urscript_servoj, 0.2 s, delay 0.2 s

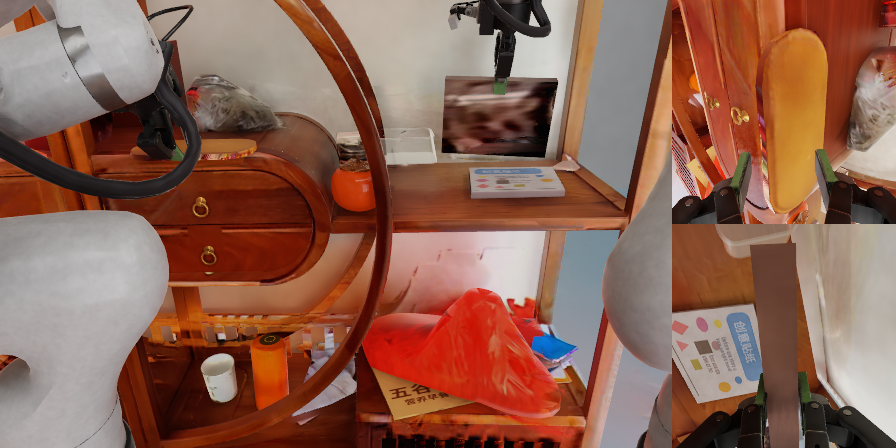R joints 14 20 -13 -81 5 113 -77, 720 -261 189, 21 0 -98, 96 -18 21, 23. L joints 15 -56 -19 -169 -35 155 -63, 418 304 168, 68 0 -73, 73 0 68, 54. Camera -325 -5 343, 91 8 -40, 7 -100 -5
servoj([0.2482, 0.3506, -0.2307, -1.4099, 0.0797, 1.9650, -1.3404]) # right
rq_move(186) # right
servoj([0.2622, -0.9762, -0.3292, -2.9566, -0.6091, 2.7111, -1.1054]) # left
rq_move(94) # left

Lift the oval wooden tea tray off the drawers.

servoj([0.2114, 0.4149, -0.1952, -1.3720, 0.0802, 1.9814, -1.5062]) # right
rq_move(254) # right
servoj([0.2825, -0.9774, -0.3516, -2.9513, -0.6539, 2.7025, -1.0731]) # left
